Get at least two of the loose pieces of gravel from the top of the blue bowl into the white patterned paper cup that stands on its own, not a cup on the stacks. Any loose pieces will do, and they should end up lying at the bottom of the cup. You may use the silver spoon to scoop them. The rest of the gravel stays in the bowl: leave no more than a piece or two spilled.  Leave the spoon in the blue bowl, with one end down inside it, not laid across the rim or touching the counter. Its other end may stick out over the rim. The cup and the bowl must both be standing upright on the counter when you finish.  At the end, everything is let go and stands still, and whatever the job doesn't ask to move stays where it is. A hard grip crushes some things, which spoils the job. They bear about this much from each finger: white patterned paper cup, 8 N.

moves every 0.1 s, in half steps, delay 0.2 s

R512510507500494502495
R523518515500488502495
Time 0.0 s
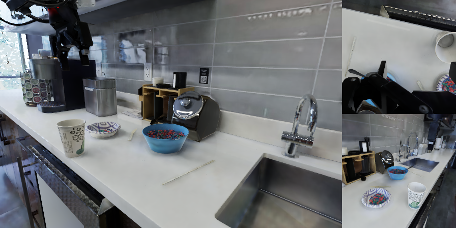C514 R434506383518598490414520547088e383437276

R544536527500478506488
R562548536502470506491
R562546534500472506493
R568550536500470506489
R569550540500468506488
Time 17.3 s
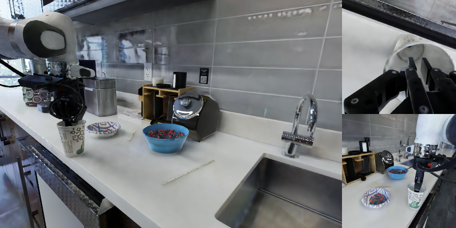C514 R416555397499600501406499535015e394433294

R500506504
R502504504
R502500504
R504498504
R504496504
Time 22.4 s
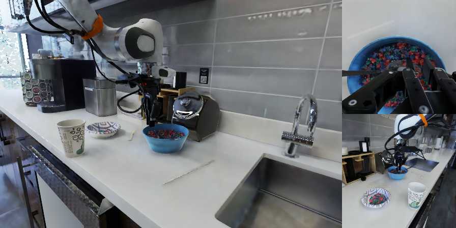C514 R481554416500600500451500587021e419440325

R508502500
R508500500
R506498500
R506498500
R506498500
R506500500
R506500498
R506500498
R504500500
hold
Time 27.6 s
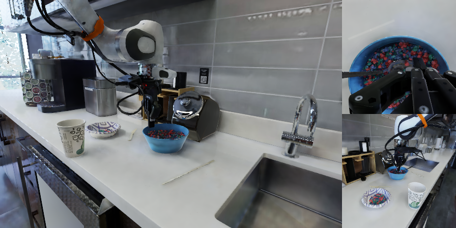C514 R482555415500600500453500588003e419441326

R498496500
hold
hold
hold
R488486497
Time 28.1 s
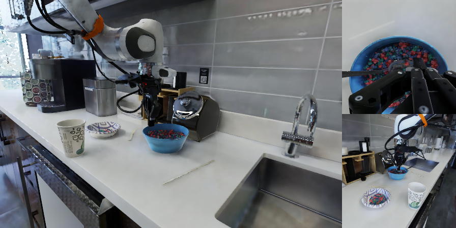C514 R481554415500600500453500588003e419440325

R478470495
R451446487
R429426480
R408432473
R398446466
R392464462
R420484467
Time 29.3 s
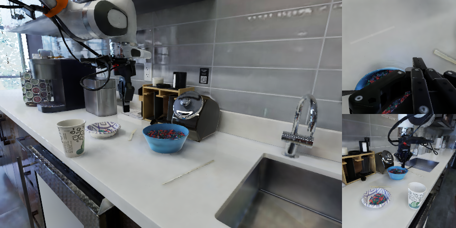C514 R458540410500600498452502587003e406434311

R414504473506504500497
R404506472506504500497
R422506477506504500497
R420506477506502500497
R418506475508504502497
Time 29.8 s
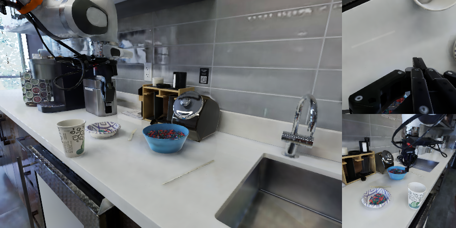C514 R444540406500600497451503587003e400433304

R410508475506504502497
R427508480506504500497
R433508480506502500497
R441512481506502500497
R445514483506504502497
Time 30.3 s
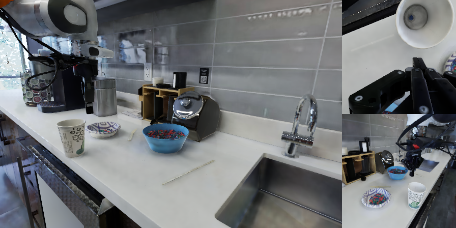C514 R430540402500600497451503587003e395433297

R449514485506504502497
R455512489508504502497
R467510492508504500497
R474514496508504500497
R480518499508504500497
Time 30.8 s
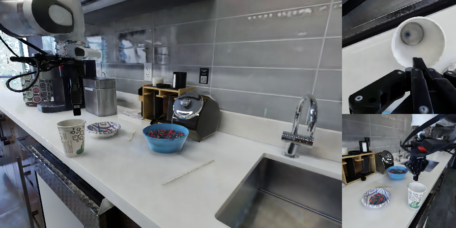C514 R421541399500600497451503587003e392433292

R480522501508504500497
R480524501508504500497
R478524501506502500497
R482520501506502502497
R486516503508502502497
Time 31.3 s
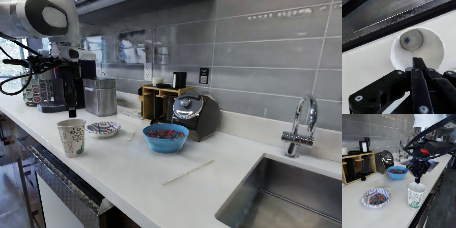C514 R419542398500600497452503587003e391433291

R490512507508504502497
R492510506508504500497
R492508506508504500497
R492508506508504500497
R494508506508502500497
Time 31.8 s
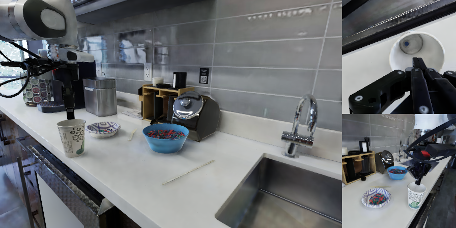C514 R417543397500600497451503587003e391433291

R494510504508502500497
R494510504508502500497
R494510504506502502497
R494508504506502502497
R494508506506502502497
R494508506506502502497
R494508506506502502497
R494520504506502502497
R494534504506502502497
R494546502506502500497
R496550502
R496548504
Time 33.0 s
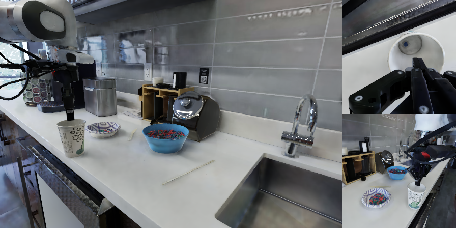C514 R417545397500600498452502588003e391433291

R496542506
R498536508
R499532510
R499530510
R498532508
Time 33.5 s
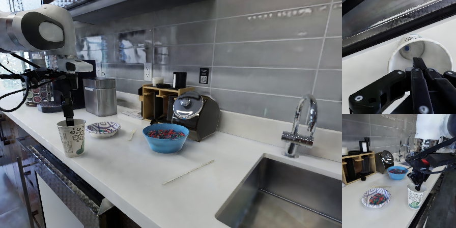C514 R416551397500600499452501588003e392433292

R498532508
R500526508502502500514
R500520508502502500509
R500514508504502500508
R500512508
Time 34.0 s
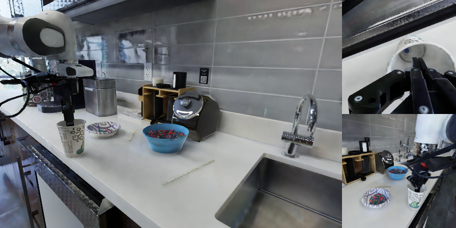C514 R416554397500600499452501588009e392433294

R500512508
R500512506
R500512506
R500512506
R500512506
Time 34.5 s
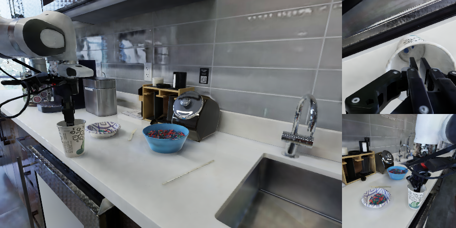C514 R416554397500600499452501588012e393433295

R500512506
R500510504
R502508502
R502504502
hold
hold
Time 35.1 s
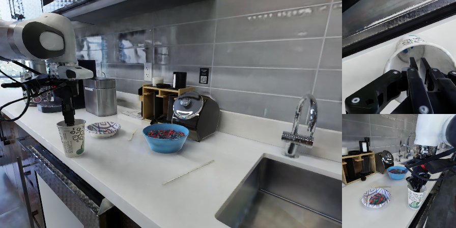C514 R416556398500600500452500588012e392433295

hold
R500480502
R500462500
R502420502
R502382502
R510356507498500500540
R519346513498500500540
R521370513496500502540
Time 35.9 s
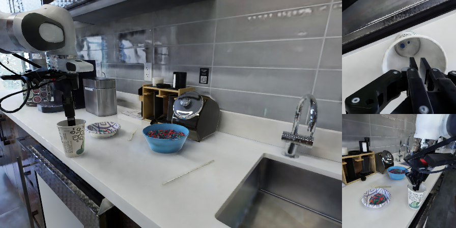C514 R417548399501600502453499588013e391433293

R521398511496498502540
R516438503494498502540
R512466497494496502540
R510480491492496502536
R508486492492496502527
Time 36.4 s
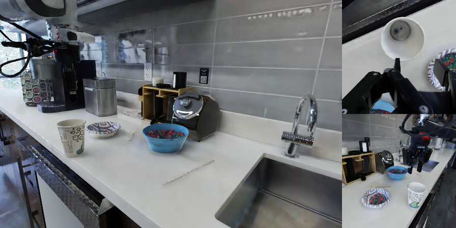C514 R419529403501600503454497589056e389434288

R508488492494496502518
R508488494494494502509
R508488494494494502500
R508488494494494502500
R508488494494496502500
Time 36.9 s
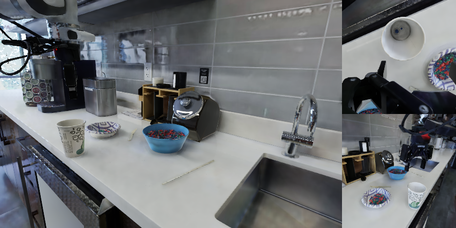C514 R419529403501600503454498589088e389434288

R508488494494496502500
R508488496496496500500
R506490496496496500500
R506492496496496500500
R506492496496496500500
R506492496496496500500
R506492496496496500500
R506492496
R506492498
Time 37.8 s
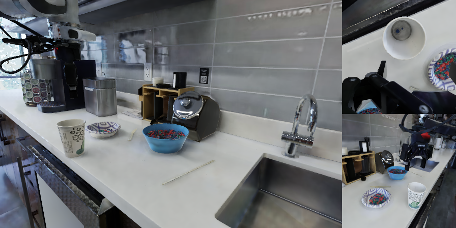C514 R419528402500600502454498589088e389434288

R504496498
hold
hold
hold
hold
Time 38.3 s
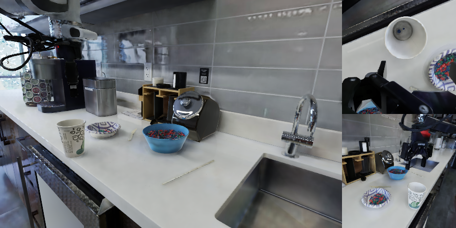C514 R420527402499600501453499588088e389434288

hold
hold
hold
hold
hold
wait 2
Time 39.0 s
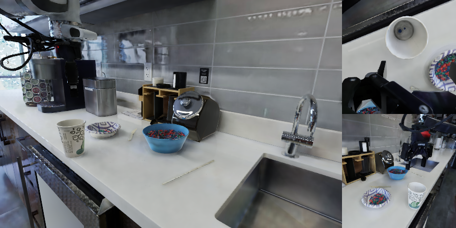C514 R420527402500600500452500588088e389434288

hold
hold
hold
hold
hold
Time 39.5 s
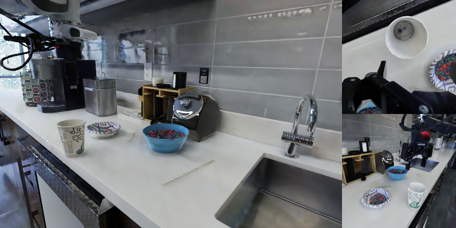C514 R420527402500600500452500588088e390434288

hold
hold
hold
hold
hold
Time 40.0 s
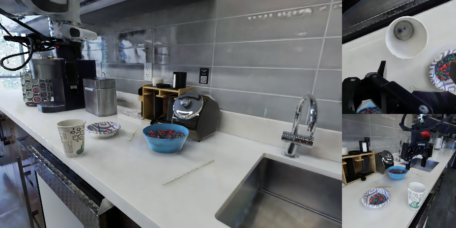C514 R420527402500600500452500588088e390434288

done
